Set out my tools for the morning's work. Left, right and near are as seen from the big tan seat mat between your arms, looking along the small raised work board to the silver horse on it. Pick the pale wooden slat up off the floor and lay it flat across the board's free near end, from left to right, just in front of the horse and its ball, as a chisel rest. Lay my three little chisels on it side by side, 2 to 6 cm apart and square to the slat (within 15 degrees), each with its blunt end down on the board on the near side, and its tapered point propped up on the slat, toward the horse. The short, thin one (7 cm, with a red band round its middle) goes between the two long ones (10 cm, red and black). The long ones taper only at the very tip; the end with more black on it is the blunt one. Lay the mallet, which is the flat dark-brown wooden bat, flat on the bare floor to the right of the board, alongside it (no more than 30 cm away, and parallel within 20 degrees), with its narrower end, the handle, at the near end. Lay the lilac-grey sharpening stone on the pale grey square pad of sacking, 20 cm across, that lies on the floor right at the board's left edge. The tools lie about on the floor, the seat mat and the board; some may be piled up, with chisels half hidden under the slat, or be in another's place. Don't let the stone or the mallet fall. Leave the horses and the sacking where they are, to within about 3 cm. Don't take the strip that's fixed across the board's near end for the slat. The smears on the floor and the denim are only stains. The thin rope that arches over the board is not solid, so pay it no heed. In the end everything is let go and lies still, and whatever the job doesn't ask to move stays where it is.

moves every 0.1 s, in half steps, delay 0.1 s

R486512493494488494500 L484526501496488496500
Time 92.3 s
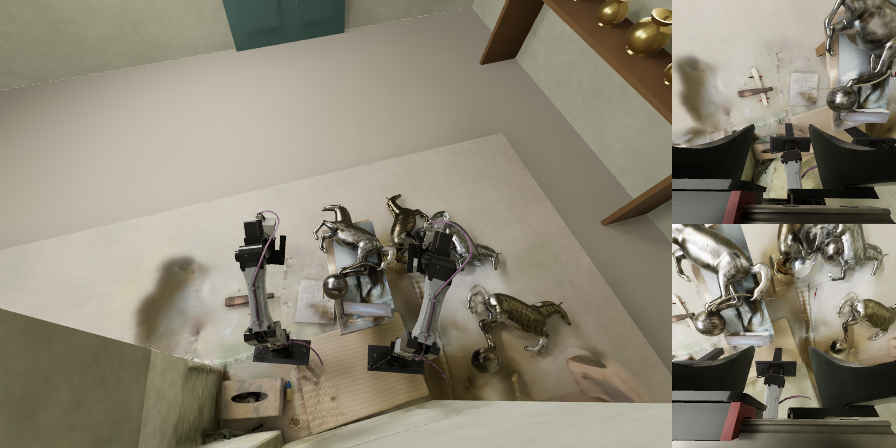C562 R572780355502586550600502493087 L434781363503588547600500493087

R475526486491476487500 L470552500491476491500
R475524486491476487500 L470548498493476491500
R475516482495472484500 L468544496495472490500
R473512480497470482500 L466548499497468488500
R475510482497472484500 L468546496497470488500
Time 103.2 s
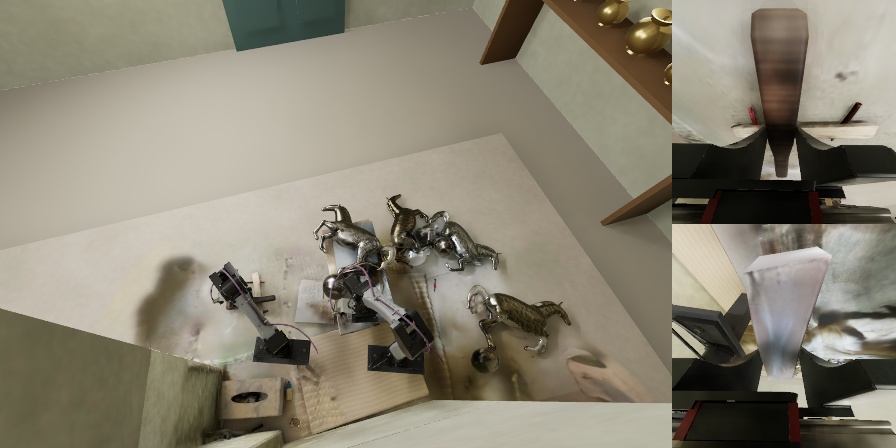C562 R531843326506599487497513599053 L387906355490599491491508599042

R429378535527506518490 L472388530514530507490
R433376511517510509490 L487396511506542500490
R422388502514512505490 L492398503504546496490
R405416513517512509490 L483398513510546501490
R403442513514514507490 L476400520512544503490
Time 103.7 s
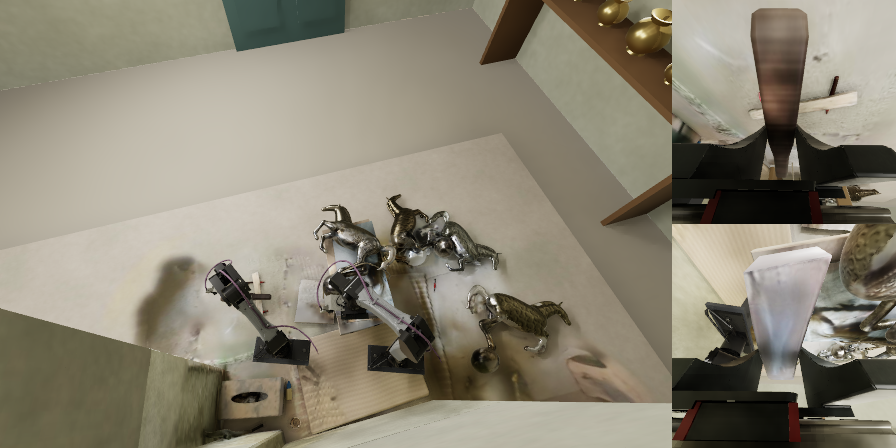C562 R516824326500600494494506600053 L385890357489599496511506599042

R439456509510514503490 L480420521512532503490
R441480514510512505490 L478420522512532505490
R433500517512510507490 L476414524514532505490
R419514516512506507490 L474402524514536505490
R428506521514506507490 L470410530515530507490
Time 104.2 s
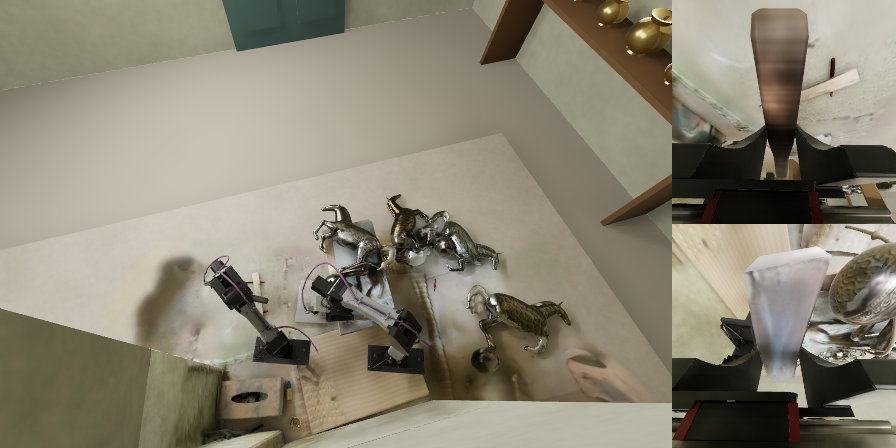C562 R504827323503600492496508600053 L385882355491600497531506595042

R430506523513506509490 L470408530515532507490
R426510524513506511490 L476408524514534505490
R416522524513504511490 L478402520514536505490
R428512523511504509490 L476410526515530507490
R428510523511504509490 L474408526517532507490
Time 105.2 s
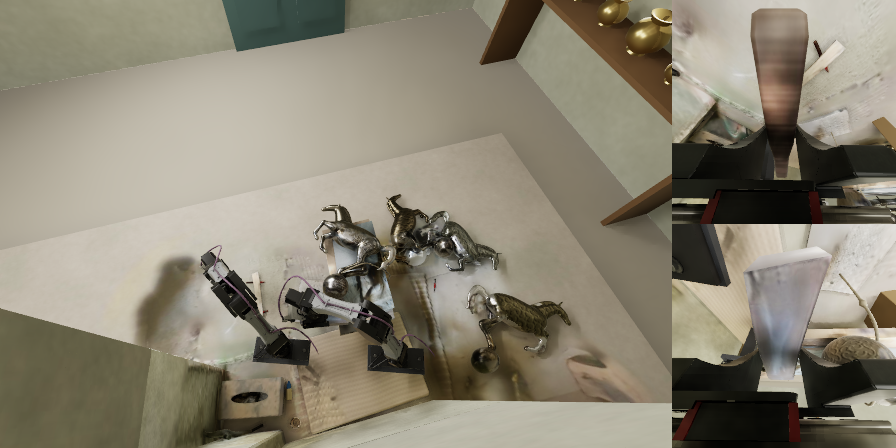C562 R483846322504600493492508599053 L381862356492600503562503579042

R415526538511498511490 L483398519515536507490
R425516534511498513490 L480408521517530509490
R433518539511494511490 L478406520519532510490
R430522547511490513490 L483402517517534509490
R422536554511488513490 L483396517517536509490
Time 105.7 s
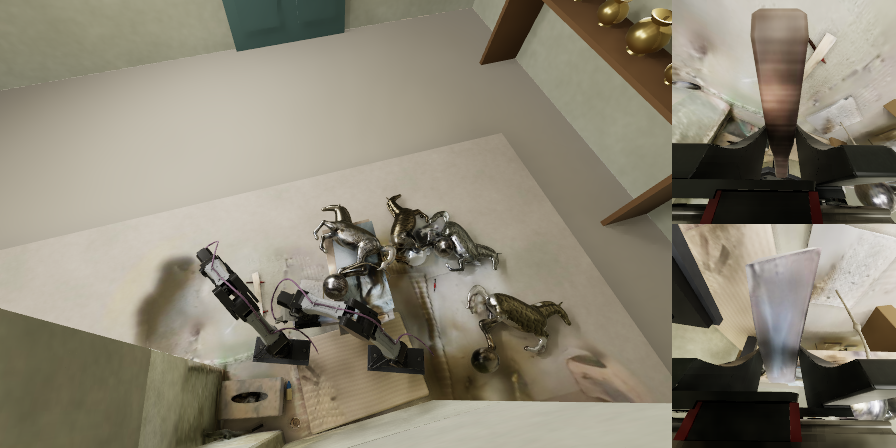C562 R474856324505600493490507599053 L380853356493600505575502566042

R430530551511488513490 L483406519517530509490
R440530554509484511490 L483404519519532510490
R441524560509482511490 L485402515517534509490
R432530571511480513490 L487394515517536509490
R441520566511484513490 L487404517519532511490
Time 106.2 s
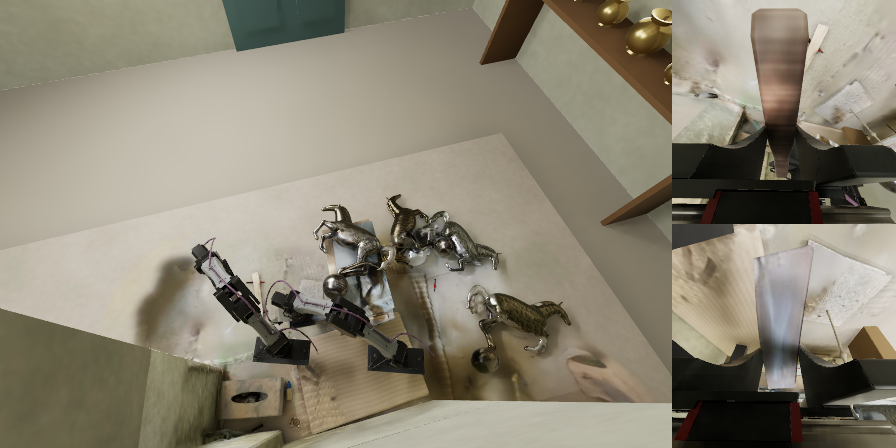C562 R466870328505600493479508597053 L379843356495600507586501551042

R449522568509484513490 L487422517519522510490
R450524576509482513490 L493438512515514507490
R447532586509480513490 L497448510514508505490
R454522577511482513490 L497450512514506507490
R470520576511476513490 L497450512514504507490
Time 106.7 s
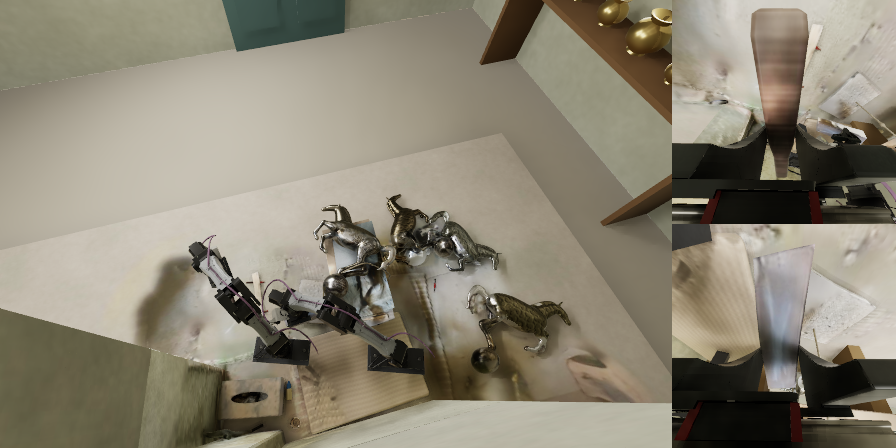C562 R461883336505600493467508594053 L378839357494599510589501545042

R480520581509470513490 L497450512514504505490
R485520585509468513490 L497450512514504505490
R503528587509466511490 L497450512514504507490
R520530586509464509490 L497452512514504507490
R526526574510466507490 L497452512514504505490
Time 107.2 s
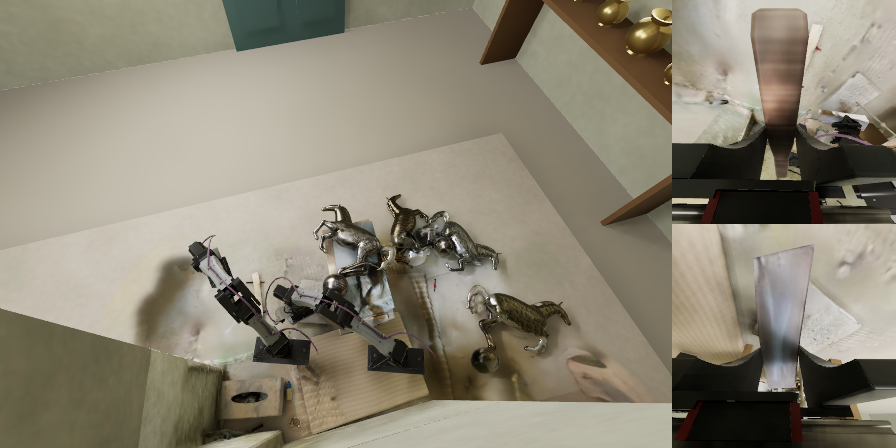C562 R462893345501600494449506586053 L378839357494599510590501544042

R531534561506474502490 L497452512514504505490
R524538552506482502490 L497452512514504505490
R514536547508488503490 L497452512514502505490
R509526543508492503490 L497452512514502507490
R503510538508496503490 L497456510514502507490
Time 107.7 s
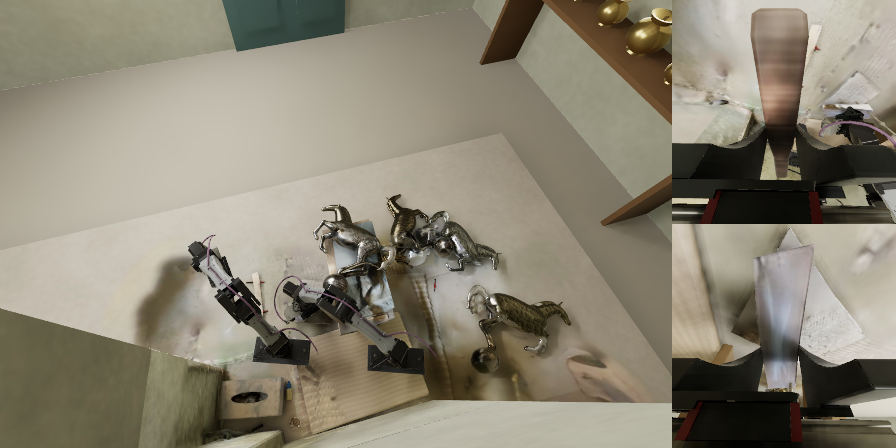C562 R468902350501600493439507579053 L378838357494599511590501544042

R505510537508498503490 L497462508512502505490
R507516537508500501490 L497466508510502505490
R509518537508500501490 L497466508510502505490
R511520537510502499490 L497468508510502505490
R511518537510502499490 L497468508510502505490
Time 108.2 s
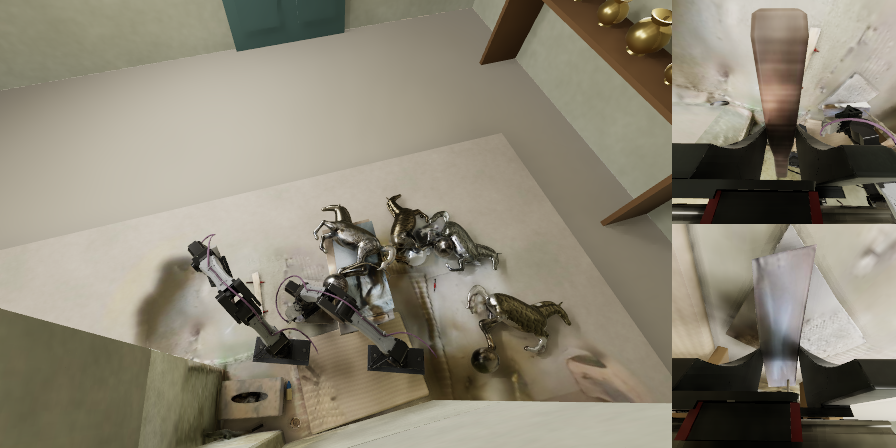C562 R468905351500600492437506578053 L378837357494599512590501544042

R511520537510502499490 L497468508510502505490
R513522537510502499490 L497466508510502505490
R513518535510504499490 L497466508510502505490
R511512535508504499490 L498470506510502505490
R511508535508504497490 L498474504508502503490
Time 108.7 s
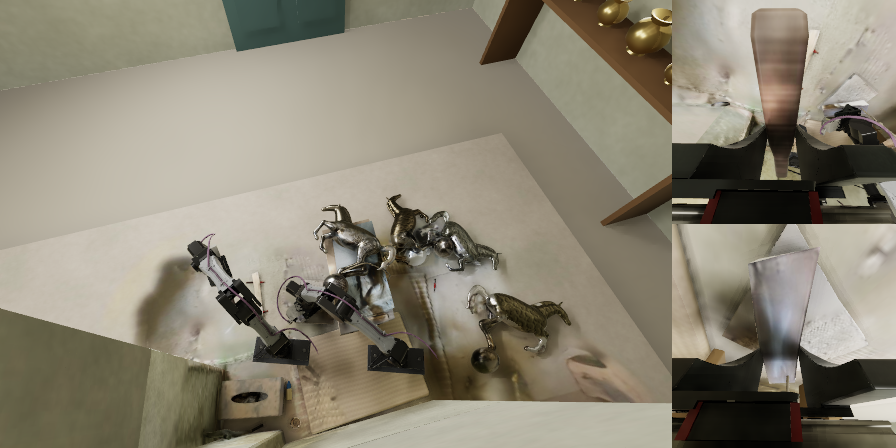C562 R469907351499600492437506577053 L377836358493599513590501544042

R509508535510504497490 L500478504506502502490
R509508535510504497490 L500478504506502502490
R509506535510504497490 L500478504506502502490
R509506535510504497490 L500478504506500502490
R509506535510504497490 L500480504506500502490
R509506535510504497490 L500478504506500502490
R509506535510504497490 L500478504506500502490
R510504533510504497490 L500478504506500502490
R508502533510504499490 L500478504506500502490
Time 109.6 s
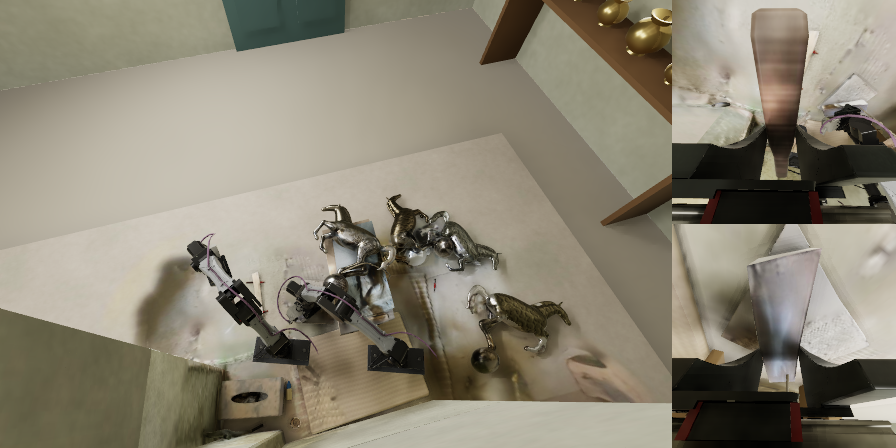C562 R469908351499600492436506577053 L377836358493599513590501544042

R508500531510504499490 L500478504506500502490
R508500531510504499490 L500480504506500502490
R508498531510504499490 L498486504
R508498531510504497490 L500494502
R508498531510504497490
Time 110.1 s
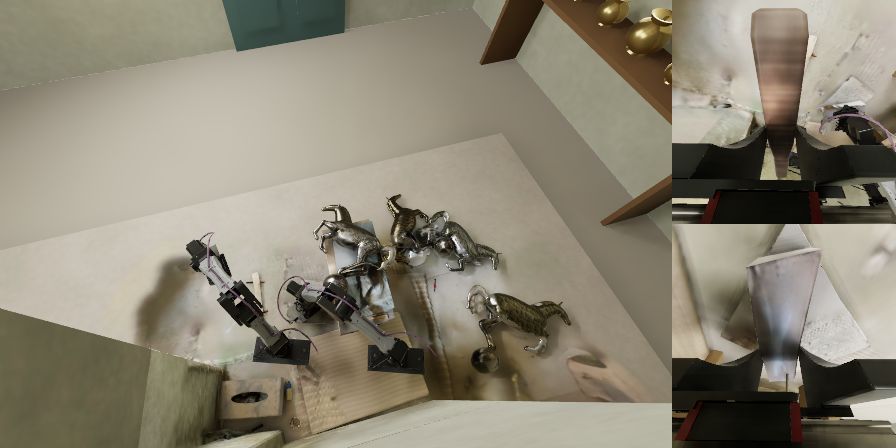C562 R469908351499600492436506577053 L377833358491598516590501543042

R508498531510504499490
R508498531510504499490
R508498531510504499490
R508498531510504497490
R508498531510504499490
R508498531510504499490
R508498531510504499490
R508498531510504497490
R508498531510504499490
R506498523510504499533
R505498514508504497533
R505496514508504497527
R500494494
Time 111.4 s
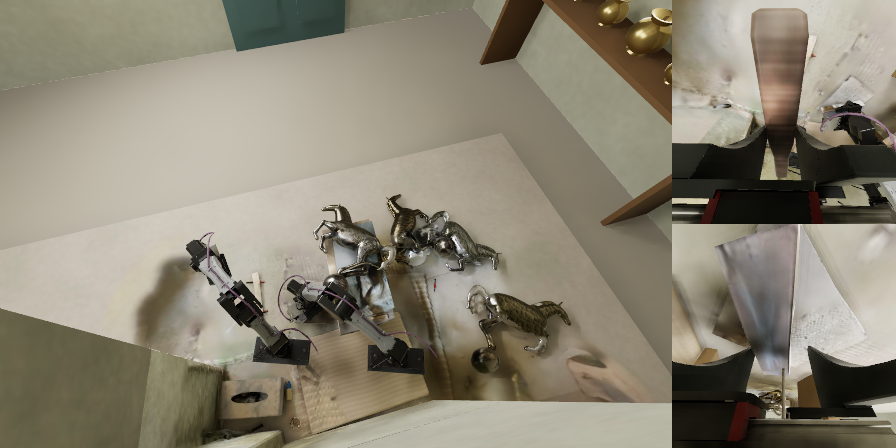C562 R471908356502600499438502578084 L377833358492598516590500543042

R491466481496512504500
R488438477494522504500
R484432477494522506500
R472408474497526510500
R464394469499528512500
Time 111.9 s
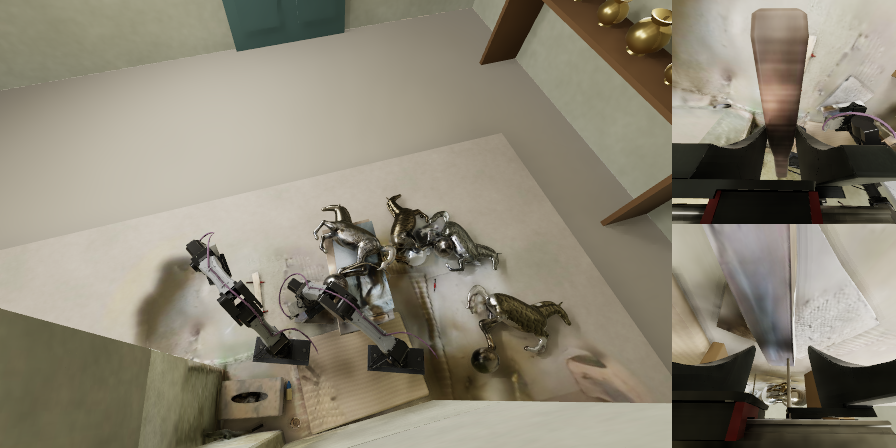C562 R473903356504600499446503584084 L377833358492598516590500543042

R469384462497534510500
R473410460495526510500
R472416450495526508500
R473414440493528508500
R469400435495532508500
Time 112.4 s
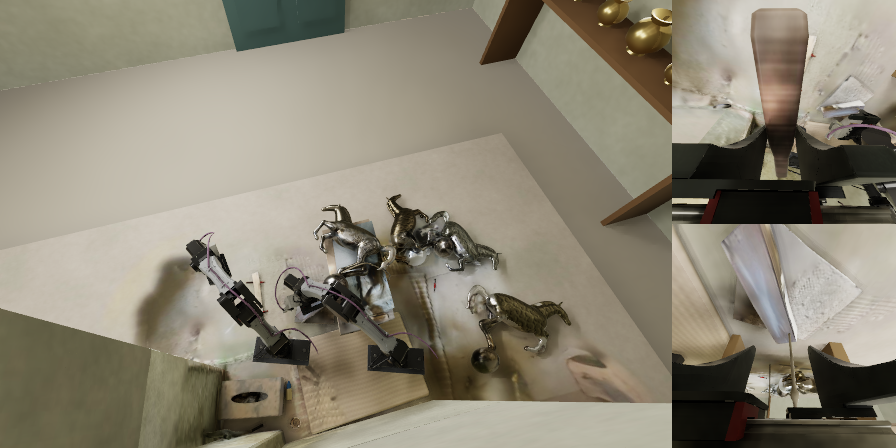C562 R472888354505600500463502593084 L377833358492598516590500543042

R464408447497526512500
R462404449499528512500
R466402445497530512500
R464392441499534512500
R460404451499526514500
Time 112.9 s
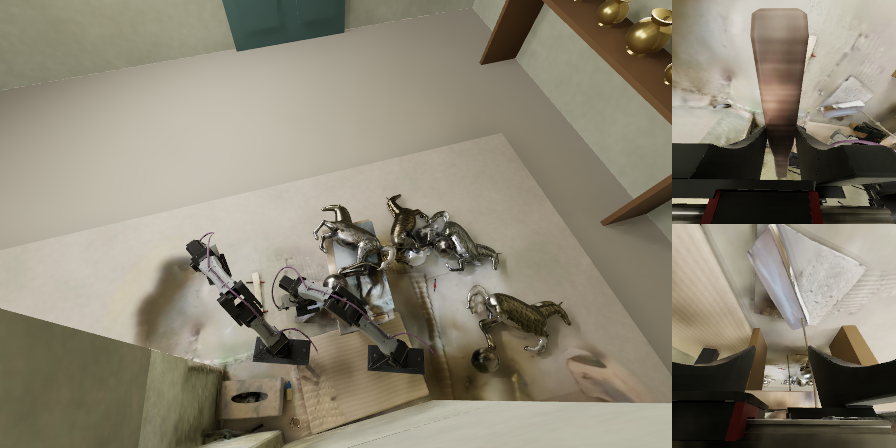C562 R471875347507600501480500598084 L377833358492598516590500543042

R461400453501528516500
R472398450499530514500
R478388442499536512500
R472408452499526514500
R475406454501528516500
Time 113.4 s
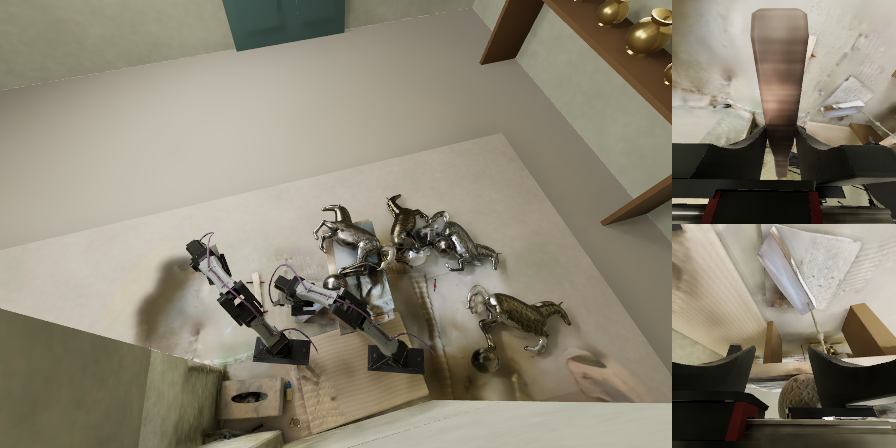C562 R469860342506600503499497600084 L377833358492598516590500543042

R488404451499530512500
R494396447499534512500
R494386449501536516500
R500384450501538516500
R504390452501538514500
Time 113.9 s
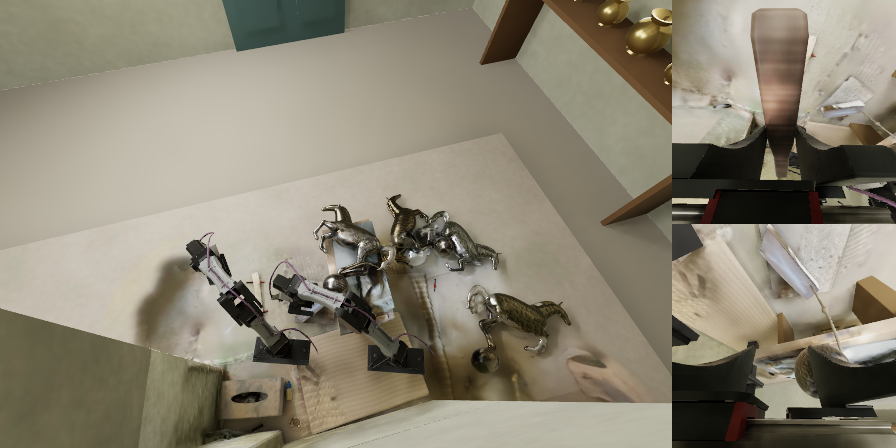C562 R473845338507600505519494598084 L377833358492598516590500543042

R511396455501538514500
R523400456501540514500
R525410458499538514500
R541418461499540514500 L525494494498508500490
R555430462499540510500 L551488490498514500490
